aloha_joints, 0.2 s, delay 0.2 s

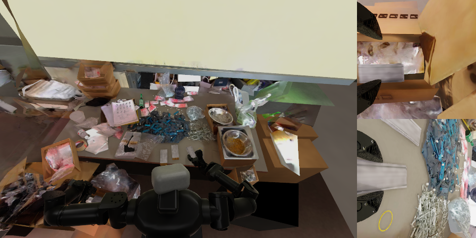R joints -23 -54 54 -108 -63 15 -26, 516 -178 9, 78 26 -57, 32 -95 0, 57. L joints -62 96 -112 -89 157 7 42, 152 654 -70, -14 24 -96, 93 -29 -21, 78. Camera -102 -27 1261, 64 -2 -77, 0 -100 2
[-1.085, 1.674, -1.960, -1.550, 2.744, 0.127, 0.741, 0.85, -0.409, -0.950, 0.949, -1.880, -1.091, 0.269, -0.459, 0.62]

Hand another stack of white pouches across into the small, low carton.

[-1.085, 1.674, -1.960, -1.550, 2.744, 0.127, 0.741, 0.84, -0.472, -1.061, 0.871, -2.079, -1.253, 0.390, -0.552, 0.47]
